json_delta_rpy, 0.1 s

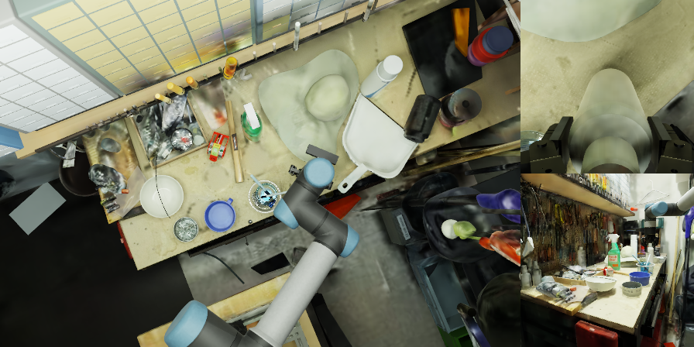R 434 -453 140, 0 0 -100, -71 -71 0, 48. Camera 411 -288 1550, 7 -2 -100, -38 -93 0

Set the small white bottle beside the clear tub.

{"arm": {"position": {"x": -0.1, "y": -0.8, "z": -2.4}, "grip": 0.10}}
